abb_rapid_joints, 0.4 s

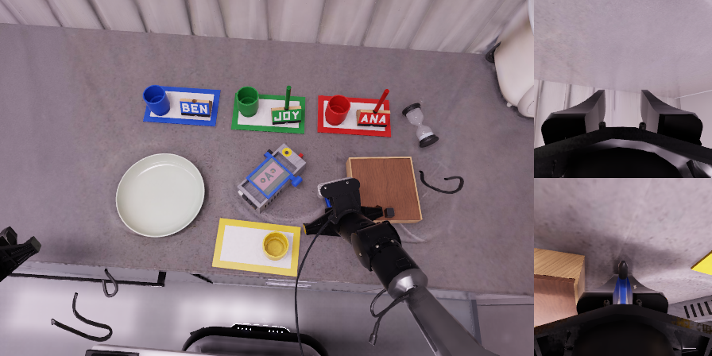R joints 21 95 -53 -1 23 4, 360 -167 17, 46 14 -88, -29 96 0, 9. L joints 28 50 -46 1 41 -1, 232 425 191, 67 36 -65, -48 88 0, 35. Camera 152 -26 762, 35 1 -94, 5 -100 1
T_ROB_R: MoveAbsJ [21.1,95.0,-52.5,-0.6,23.1,3.9], vmax, fine, tool0;
T_ROB_R: g_MoveTo 9.3;
T_ROB_L: MoveAbsJ [27.8,49.9,-45.7,0.5,41.2,-0.8], vmax, fine, tool0;
T_ROB_L: g_MoveTo 35.4;

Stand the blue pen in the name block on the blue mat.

T_ROB_R: MoveAbsJ [21.1,92.3,-54.9,-0.8,27.4,4.0], vmax, fine, tool0;
T_ROB_R: g_MoveTo 0.0;
T_ROB_L: g_MoveTo 36.2;
